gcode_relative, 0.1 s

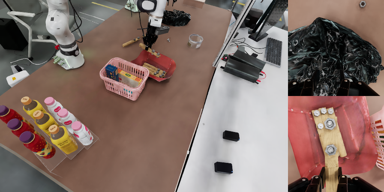R 498 -272 170, -3 -22 -97, -32 -92 22, 27. L 379 499 160, 0 0 -100, -96 -29 0, 44. Camera 847 -1137 852, -22 55 -80, 89 45 6

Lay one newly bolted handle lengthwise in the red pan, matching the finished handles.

T1 G91 G1 X13.4 Y-17.6 Z-2.0 A-0.5 B0.6 C2.0 S0.4
